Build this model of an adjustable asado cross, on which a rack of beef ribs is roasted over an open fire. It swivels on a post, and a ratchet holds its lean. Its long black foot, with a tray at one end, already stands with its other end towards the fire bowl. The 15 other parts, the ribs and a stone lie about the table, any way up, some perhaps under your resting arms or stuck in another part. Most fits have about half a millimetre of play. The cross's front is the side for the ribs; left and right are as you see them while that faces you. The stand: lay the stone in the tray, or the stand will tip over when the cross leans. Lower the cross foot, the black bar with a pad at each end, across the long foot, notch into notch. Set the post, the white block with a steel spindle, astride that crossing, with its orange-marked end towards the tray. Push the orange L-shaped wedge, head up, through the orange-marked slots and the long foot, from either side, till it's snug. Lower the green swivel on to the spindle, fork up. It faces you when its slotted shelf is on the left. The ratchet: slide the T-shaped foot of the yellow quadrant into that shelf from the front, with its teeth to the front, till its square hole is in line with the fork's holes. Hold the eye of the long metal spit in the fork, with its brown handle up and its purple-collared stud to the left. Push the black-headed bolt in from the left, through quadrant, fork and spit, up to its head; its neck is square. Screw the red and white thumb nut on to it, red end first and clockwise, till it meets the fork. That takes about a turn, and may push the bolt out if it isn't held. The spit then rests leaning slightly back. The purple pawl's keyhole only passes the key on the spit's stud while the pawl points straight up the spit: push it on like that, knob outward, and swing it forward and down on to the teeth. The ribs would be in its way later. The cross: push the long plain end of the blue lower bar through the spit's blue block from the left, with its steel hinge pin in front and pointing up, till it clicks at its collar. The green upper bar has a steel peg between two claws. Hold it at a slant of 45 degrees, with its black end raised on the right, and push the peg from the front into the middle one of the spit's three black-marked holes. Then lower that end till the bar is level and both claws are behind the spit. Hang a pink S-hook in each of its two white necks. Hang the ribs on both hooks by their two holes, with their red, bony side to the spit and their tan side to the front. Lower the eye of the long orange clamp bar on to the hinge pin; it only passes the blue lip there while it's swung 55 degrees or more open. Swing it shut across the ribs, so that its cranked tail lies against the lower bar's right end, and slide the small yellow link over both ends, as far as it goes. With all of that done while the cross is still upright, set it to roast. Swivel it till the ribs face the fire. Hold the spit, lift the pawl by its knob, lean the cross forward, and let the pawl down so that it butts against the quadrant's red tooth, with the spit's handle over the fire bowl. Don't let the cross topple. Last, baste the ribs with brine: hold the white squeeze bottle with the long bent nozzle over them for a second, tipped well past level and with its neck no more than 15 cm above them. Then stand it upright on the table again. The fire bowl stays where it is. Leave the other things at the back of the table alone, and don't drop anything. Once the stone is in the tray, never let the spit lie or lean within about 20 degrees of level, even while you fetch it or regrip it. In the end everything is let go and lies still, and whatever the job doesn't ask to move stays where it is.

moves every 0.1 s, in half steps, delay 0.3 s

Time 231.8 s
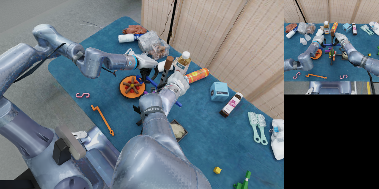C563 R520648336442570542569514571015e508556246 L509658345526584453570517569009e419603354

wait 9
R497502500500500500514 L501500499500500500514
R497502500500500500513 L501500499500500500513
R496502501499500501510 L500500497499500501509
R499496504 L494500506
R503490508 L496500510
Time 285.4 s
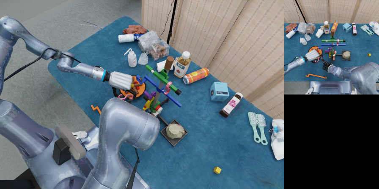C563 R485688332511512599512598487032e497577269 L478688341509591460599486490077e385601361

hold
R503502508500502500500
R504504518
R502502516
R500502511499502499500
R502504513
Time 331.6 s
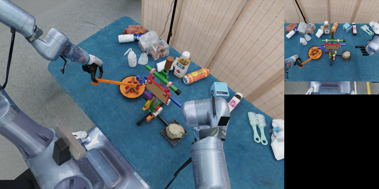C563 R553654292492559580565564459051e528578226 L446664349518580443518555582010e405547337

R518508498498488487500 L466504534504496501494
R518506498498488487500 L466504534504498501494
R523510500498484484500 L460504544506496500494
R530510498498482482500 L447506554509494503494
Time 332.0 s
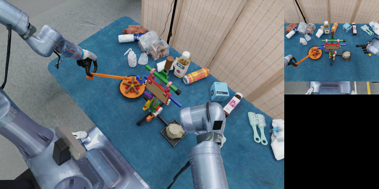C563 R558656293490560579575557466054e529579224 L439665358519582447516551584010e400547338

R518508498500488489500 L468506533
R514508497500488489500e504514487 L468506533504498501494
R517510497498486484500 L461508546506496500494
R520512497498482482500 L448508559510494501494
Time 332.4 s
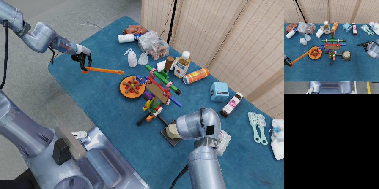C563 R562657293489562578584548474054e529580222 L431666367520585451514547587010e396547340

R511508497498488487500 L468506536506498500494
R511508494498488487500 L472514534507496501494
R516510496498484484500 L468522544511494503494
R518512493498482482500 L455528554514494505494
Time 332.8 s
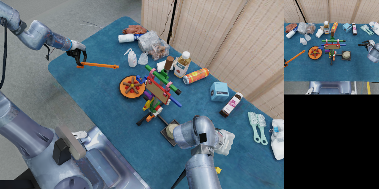C563 R566659293488563577590539482054e530582219 L423667376520587456511543590010e392549341

R511508494500488489500 L472518534509496503494
R507510493500488489500 L488532527513494504494
R510510490500482483500 L498552531520490505494
R510512487498482482500 L495560528520492508494
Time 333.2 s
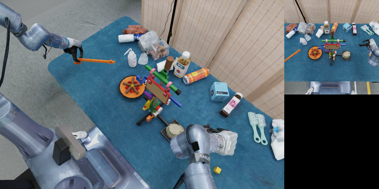C563 R569660292487565575595529491054e530583216 L417671385521591463507536593010e392553345

R507510487498482482500 L511560514518492507494
R504510487498482482500 L528564502518492507494
R503514486498482482500 L538568492518492507494
R501512490500488489500 L523542494511494506494
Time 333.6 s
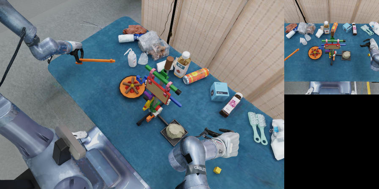C563 R571661291487566574598518502054e531585212 L416680391521595477498524597010e399564352

R497510489500488489500 L523542491511494506494
R496510487498484484500 L531552497517492505494
R497514483498482482500 L542568483517492505494
R497510489500488489500 L524542490510494504494
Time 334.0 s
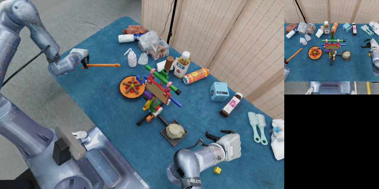C563 R572662289487568572599506512054e531588207 L422691391519598489492512599010e412581355

R493512482500484486500 L513544490506496503494
R487512476500476477500 L510554498507496501494
R480520463498472473500 L507544490
R475518462500472472500 L500516494
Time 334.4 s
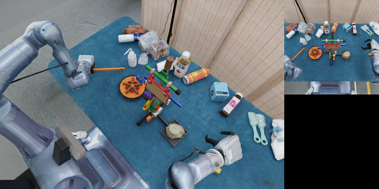C563 R572664286487569571597495523054e530592201 L428701390516599500487502599010e422596352

R471518458500472472500
R468518455500472472500
R465518452500472472500
R463518452498472470500
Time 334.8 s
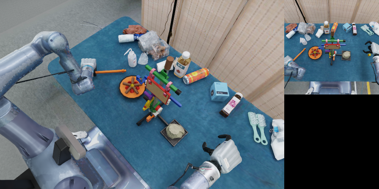C563 R568666280487571569589477540054e526598190 L429707390516599502486500599010e424604351

R461516451500472469500
R463514452500474469500
R477512469498484482500
R478508476500486486500
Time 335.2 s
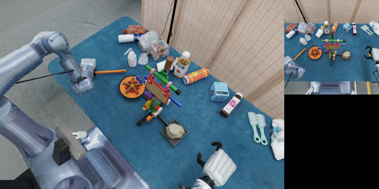C563 R562668272488573567572460556054e519604179 L429707390516599502486500599010e424604351

R478504473501484482500
R476510471500484480500
R486506483500490489500
R489504489501492493500
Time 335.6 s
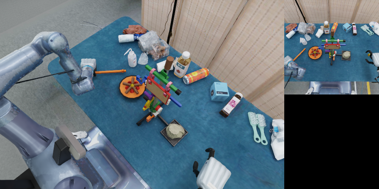C563 R557670265490574566558450565054e516606175 L429707390516599502486500599010e424604351

R489502486501492490500
R487504485500492492500
R487504487501492493500
R489504489501492493500
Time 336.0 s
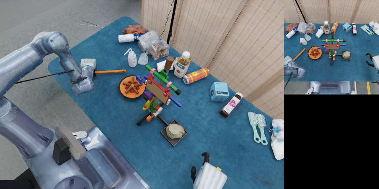C563 R554671261492575565548445569054e515608174 L429707390516599502486500599010e424604351

R489504489501492493500
R490502487500494492500
R493502493500496494500
R497502497
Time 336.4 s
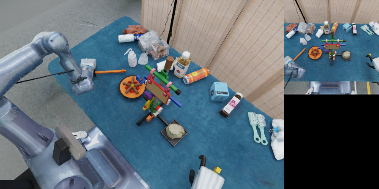C563 R552671259492575565541443571054e514609174 L429707390516599502486500599010e424604351

hold
hold
hold
hold
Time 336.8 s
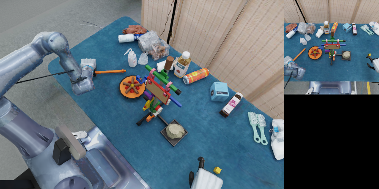C563 R551672258493576565537442572054e514610174 L429707390516599502486500599010e424604351

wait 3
L501506499493500499494
L501512499487500496494
L503510500487500496494
L503510500493500499494
L503512500
L501508499
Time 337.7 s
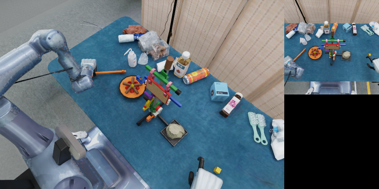C563 R551672258493576565537441572054e514610174 L429708389517599497486505599010e423603352

L500504497
hold
hold
L501500499500500500514
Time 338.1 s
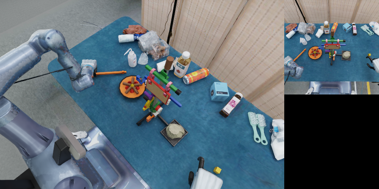C563 R551672258493576565537441572054e514610174 L429710389517598495486507599010e422603352

L501500499500500500514
L501500499500500500509
hold
hold
hold
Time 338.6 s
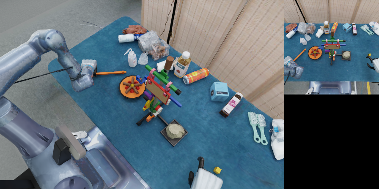C563 R551672258493576565537441572054e514610174 L429710389517598495486507599013e422603352

L501492499500500500523
L501484496500500500523
L499458499500500506514
L496438504503500511505
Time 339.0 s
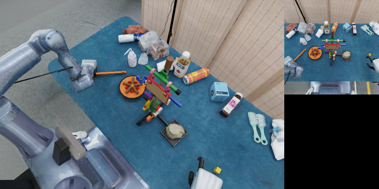C563 R551672258493576565537441572054e514610174 L429710389517598495486507599018e422602352

L504446510506500523500
L509468506505500535500
L511494500502500524500
L504510499502500510500
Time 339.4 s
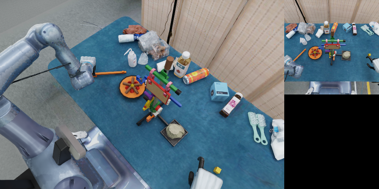C563 R551672258493576565537441572054e514610174 L428701389510599496486506599032e423597352

L497516500500500508500
L499514501502500510500
L500514500502500510500
L500510500
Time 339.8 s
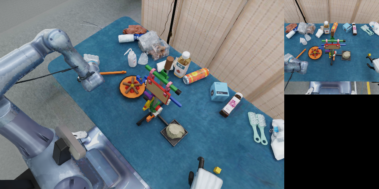C563 R551672258493576565537441572054e514610174 L430700390495600497486502599032e429599348

hold
hold
hold
hold
